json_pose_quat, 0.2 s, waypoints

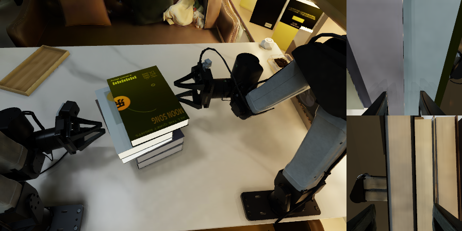R 288 -56 168, 0 100 -1, -2 -1 -100, 55. L 204 170 119, 22 -97 -2, 2 -1 100, 30. Camera -81 -2 567, 58 -7 -81, -8 -100 3
{"right": {"position": [0.288, -0.056, 0.168], "rotation": [0.704, -0.710, 0.007, 0.008], "gripper": 0.055}, "left": {"position": [0.204, 0.170, 0.119], "rotation": [0.697, 0.708, 0.087, 0.073], "gripper": 0.030}}

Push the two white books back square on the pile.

{"right": {"position": [0.290, -0.058, 0.169], "rotation": [0.704, -0.710, 0.004, 0.010], "gripper": 0.056}, "left": {"gripper": 0.029}}
